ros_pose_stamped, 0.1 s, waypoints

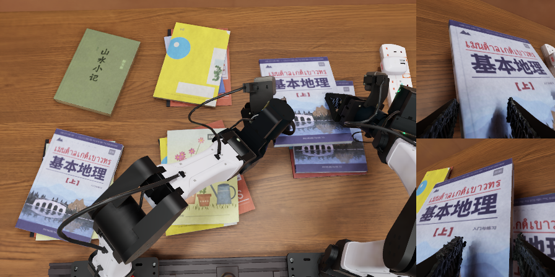R 390 -290 118, 74 38 -55, 10 -88 -46, 44. L 381 -134 124, 74 -40 -54, -15 -88 44, 44. Camera 32 35 897, 32 -1 -95, -3 -100 0
right_pose: {position: {x: 0.3896, y: -0.2904, z: 0.1184}, orientation: {x: -0.880, y: 0.051, z: -0.407, w: 0.239}}
right_gripper: {position: 0.0443}
left_pose: {position: {x: 0.3807, y: -0.1338, z: 0.1241}, orientation: {x: 0.878, y: 0.029, z: 0.415, w: 0.239}}
left_gripper: {position: 0.0437}

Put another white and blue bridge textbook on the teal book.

right_pose: {position: {x: 0.3649, y: -0.2862, z: 0.1450}, orientation: {x: -0.851, y: -0.019, z: -0.425, w: 0.306}}
right_gripper: {position: 0.0432}
left_pose: {position: {x: 0.3502, y: -0.1992, z: 0.1549}, orientation: {x: 0.864, y: 0.003, z: 0.414, w: 0.287}}
left_gripper: {position: 0.0436}
